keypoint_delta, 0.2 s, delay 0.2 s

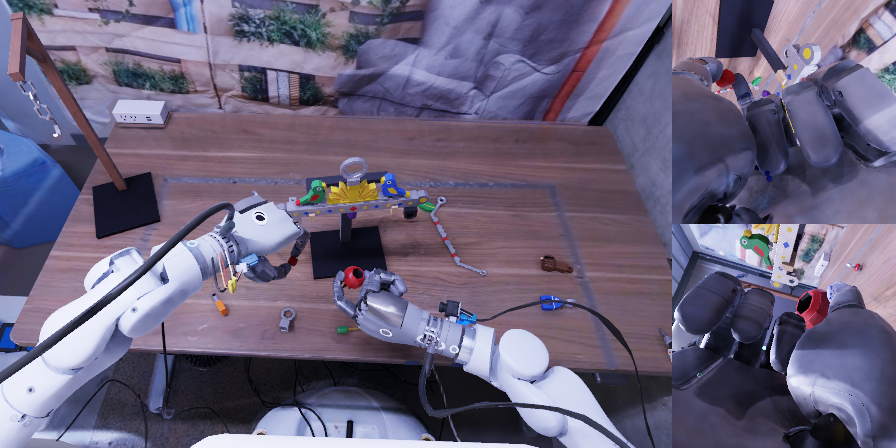R 37 683 373, -30 14 94, 88 41 22, 36, tips -51 -142 240, -49 -189 241, -19 -135 143, 4 -133 146, 21 -137 140. L -75 630 371, -2 97 26, 40 -23 89, 11, tips -75 156 213, -77 177 215, -35 141 113, -14 141 110, 7 145 107. Camera 881, 0 81 58, 100 0 0

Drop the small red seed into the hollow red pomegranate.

R493498493514509501451473490t500500500i500500500m500500500r500500500 L563498494477505479481496500t500499500i500500500r500500500l500500500
